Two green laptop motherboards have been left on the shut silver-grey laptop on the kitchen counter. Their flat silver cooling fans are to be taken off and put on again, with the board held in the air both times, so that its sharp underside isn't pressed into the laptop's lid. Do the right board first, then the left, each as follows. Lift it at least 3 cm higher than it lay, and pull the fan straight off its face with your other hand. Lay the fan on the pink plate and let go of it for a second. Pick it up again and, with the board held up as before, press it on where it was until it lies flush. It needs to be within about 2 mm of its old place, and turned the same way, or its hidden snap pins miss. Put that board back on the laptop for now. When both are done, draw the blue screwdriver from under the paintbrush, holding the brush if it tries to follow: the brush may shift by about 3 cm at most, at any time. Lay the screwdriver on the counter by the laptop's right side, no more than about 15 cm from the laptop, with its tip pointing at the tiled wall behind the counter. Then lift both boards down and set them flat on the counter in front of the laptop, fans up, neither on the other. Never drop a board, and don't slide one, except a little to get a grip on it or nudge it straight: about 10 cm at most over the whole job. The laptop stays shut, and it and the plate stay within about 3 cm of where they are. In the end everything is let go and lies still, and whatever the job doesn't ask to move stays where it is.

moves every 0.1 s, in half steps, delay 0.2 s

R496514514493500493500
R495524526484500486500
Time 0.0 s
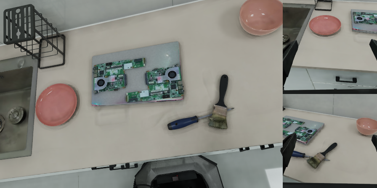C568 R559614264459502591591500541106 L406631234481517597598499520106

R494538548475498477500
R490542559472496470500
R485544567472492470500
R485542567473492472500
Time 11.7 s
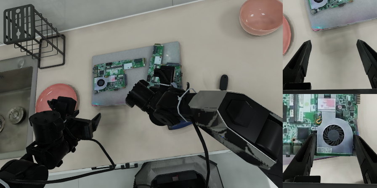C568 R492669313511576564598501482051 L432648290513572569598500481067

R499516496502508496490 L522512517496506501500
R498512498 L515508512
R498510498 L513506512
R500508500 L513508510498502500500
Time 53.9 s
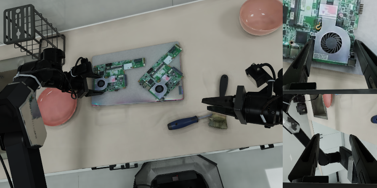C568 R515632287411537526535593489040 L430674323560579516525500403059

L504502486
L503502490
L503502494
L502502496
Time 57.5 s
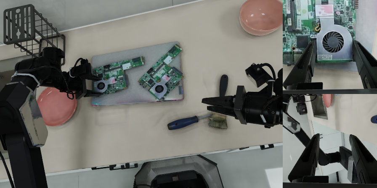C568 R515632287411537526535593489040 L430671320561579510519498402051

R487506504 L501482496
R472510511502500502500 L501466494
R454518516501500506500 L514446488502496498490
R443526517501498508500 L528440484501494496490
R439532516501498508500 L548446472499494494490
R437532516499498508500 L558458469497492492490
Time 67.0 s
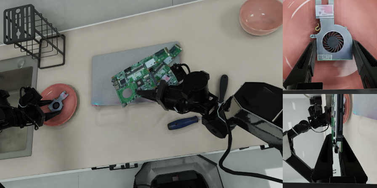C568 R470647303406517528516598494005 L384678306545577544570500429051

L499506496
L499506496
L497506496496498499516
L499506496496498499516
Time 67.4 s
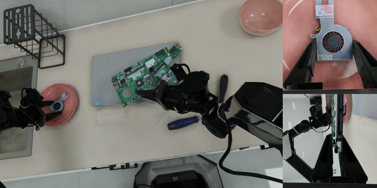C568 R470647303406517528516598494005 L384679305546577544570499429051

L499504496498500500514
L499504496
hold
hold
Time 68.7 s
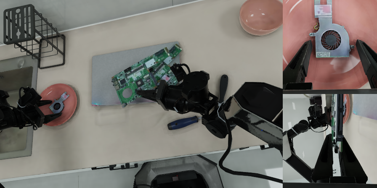C568 R470648303406517528516598494005 L384677304546578542570497429065

L500494502
L500494502
L500494502
L500496502
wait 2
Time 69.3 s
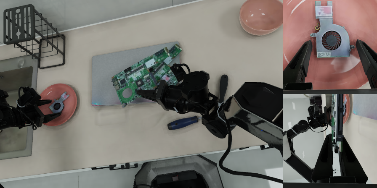C568 R470648303406517528516598494005 L384676305546578543570498429065

hold
L500506502500500502500
L500512502
L500514500500498502500
L502516498
L504518499
L504514499
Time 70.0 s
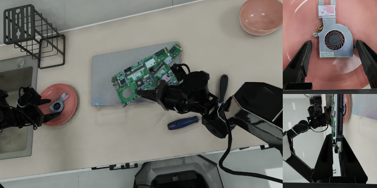C568 R470648303406517528516598494005 L383677305544578544571500429065

L504508499
L502504498
L502504500
L502504500
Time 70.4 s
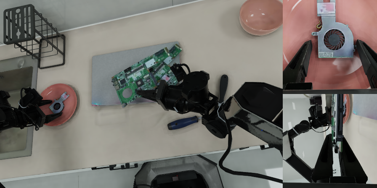C568 R470648303406517528516598494005 L383679305544578544571500429065

L502504498
L502502498
L502502500
L502502500498498502460
L502502500498498502460
L502500500500500500460
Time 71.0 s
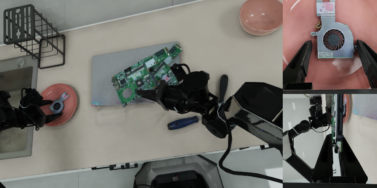C568 R470648303406517528516598494005 L384679305544579544571499430059

L500500500500500500460
L500500500500500500460
L500500500500500500460
L500484500
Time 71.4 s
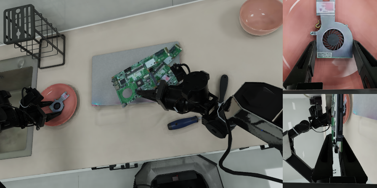C568 R470648303406517528516598494005 L384679305543579543571499430051

L500470500
L506448501
L509428505504502501490
L526426505504506501490
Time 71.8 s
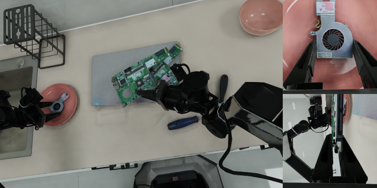C568 R470648303406517528516598494005 L384677304544579542571497430051

L540432505502506498490
L556444503501508496490
L562452502502510496490
L568462503502512496490
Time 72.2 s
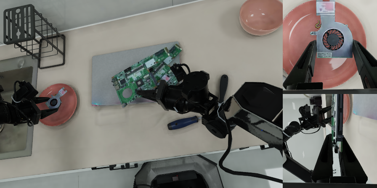C568 R470648303406517528516598494005 L391663304546579541569497428051

L572468501501512496490
L573472499499512496490
L573472497501512496490
L573472499501510496490
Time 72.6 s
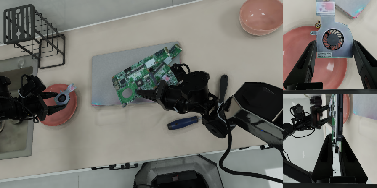C568 R470648303406517528516598494005 L404657305552577537563495423051

L573474499501510494490
L572474501503512494490
L573474499501512496490
L573472499501512496490
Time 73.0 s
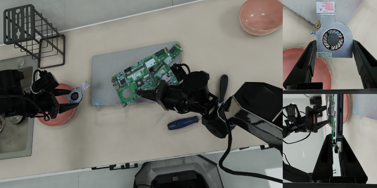C568 R470648303406517528516598494005 L418653304557575533558492419051

L572470501502512496490
L572470501502512496490
L572470501502512496490
L572470501501510494490
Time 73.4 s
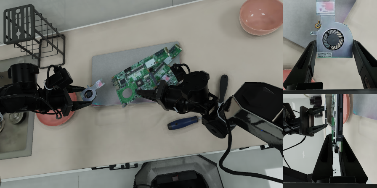C568 R470648303406517528516598494005 L430649304561574529552490415051

L572470501503510494490
L575474500502512496490
L568476501502512496490
L546484502502508496490
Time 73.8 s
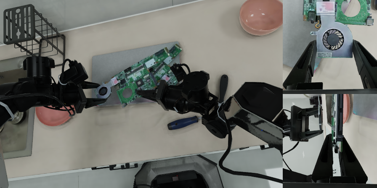C568 R470648303406517528516598494005 L444645304565572524546488412051

L536498501500506498490
L534504500
L536504501500504498490
L530502502502504496490
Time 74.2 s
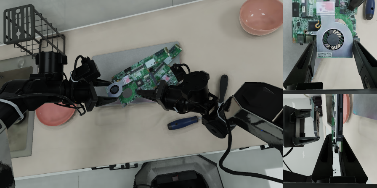C568 R470648303406517528516598494005 L454643304567571521541487410051

L520502501
L512506500
L508512499
L506514499
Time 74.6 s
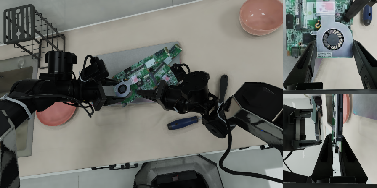C568 R470648303406517528516598494005 L459644304569570521539488409051

L506516499
L506514501500502500490
L504510501
L502504500
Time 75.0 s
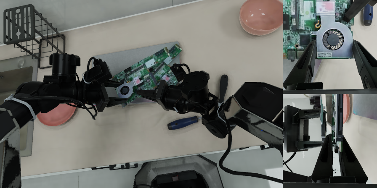C568 R470648303406517528516598494005 L459646304569570520539488409051

hold
hold
hold
hold
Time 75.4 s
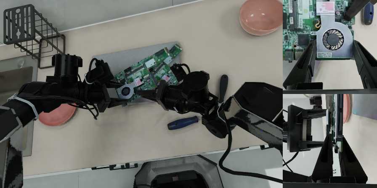C568 R470648303406517528516598494005 L460648304569570520539487409051

L498500502
L496504499
L498508500
L500508500
L498510500
L498512500
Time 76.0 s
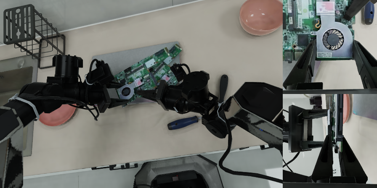C568 R470648303406517528516598494005 L460648304569570520539488409051

L498516498
R500496500 L498518500
R500494500 L498518498496500501490
R500494500 L498520498494500501490
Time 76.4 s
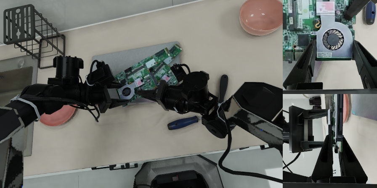C568 R470648303406518529517598493005 L460649304569569521538489408051

R498492500 L498522500494500501490
R498492498 L496520499
R498490498 L496518498
R496488498 L496516498
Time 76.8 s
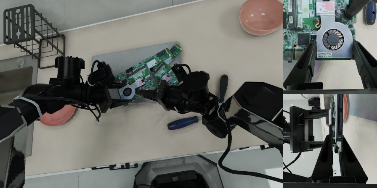C568 R470649304406519529518598493005 L460650304570569520538488408051

R496490498 L496516498
R496490498 L496516498
R496490498 L494516497
R498490498 L496514498
R498492498 L496512498
R498492500 L496510498
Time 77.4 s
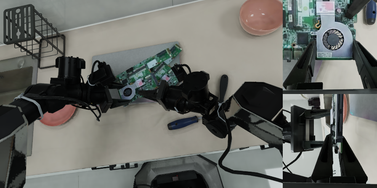C568 R470649303406519529518598493005 L460651304570569519538487408051

R498492500 L496508499
R498492500 L496508499
R498492500 L496508499
R498492500 L496508499
R498492500 L496508499
R498494500 L496508499
R498494500 L496508499
R498494500 L496508499
R498494500 L496510499
R498494500 L496510499
R500494500 L496510499
R500496500 L496510499
R500496500 L496510499
R500496500 L496510499
L496510499
L498510500
L498510500
L496510499
L496498499
L498486500502498502490
L498480500
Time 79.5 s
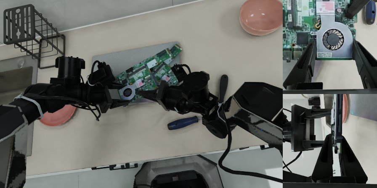C568 R470649303406519529517598493005 L460651304570569519538487408050

R500506502 L498478500
R502514500 L498488500
R502518500497500496496 L500492500
R504520501497500496496 L500496500
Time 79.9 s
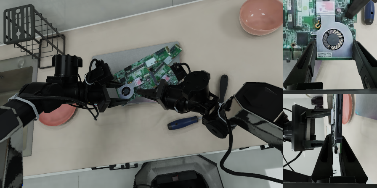C568 R470646303405516528515599495005 L460648304569569520538488408050

R504518501497500496496 L500496500
R504518501497500496496 L502496500
R504518501497500496496 L502496500
R504516502 L502496500
R504514502 L502494500
R504514502 L502494502
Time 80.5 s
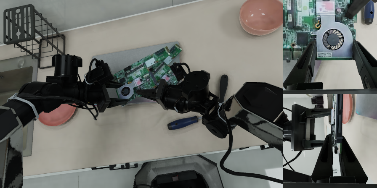C568 R469646303405516528515599495005 L460648304569570520538488408050

R502512502 L502494500
R502512502 L502494500
R502510502 L500494500
R502510502 L502494500
R502508500
R502506500
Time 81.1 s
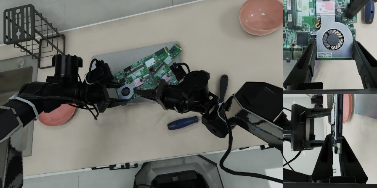C568 R469646303405516527515599495005 L459648303569570519539487409050

R502504500
R502504498
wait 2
L500504500
L500510500
L500510500
L500508500
L500506502
L500504502
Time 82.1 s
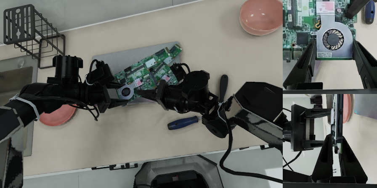C568 R469647303405517528516599494005 L460649303569570520539488409050

L500504500
L498504500
hold
L500508502
L500516500496500499490
L498514500
L498514502
R498494502 L498516502496500501490
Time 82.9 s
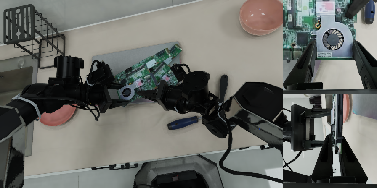C568 R470648303406518528517598494005 L460650303569569519538487409050

R498494502 L498516500
R498492502 L496518499
R498490500 L496520499
R498490500 L496518498
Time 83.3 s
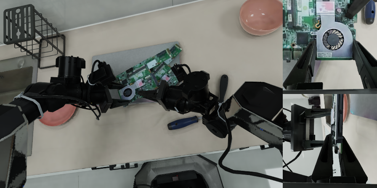C568 R470649303406519528518598493005 L460651304570569518538486409050

R498490500 L496518498
R496490499 L494516497494500501490
R496490499 L496516498494500501490
R498490500 L496516498
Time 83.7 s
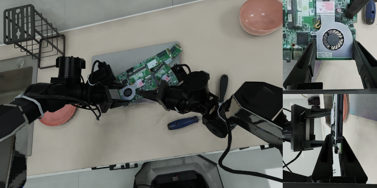C568 R470649303406519528518598493005 L460651304570569518538486408050

R498490498 L497518496
R498492498 L496516498
R498492500 L496516498
R498490500 L496512498
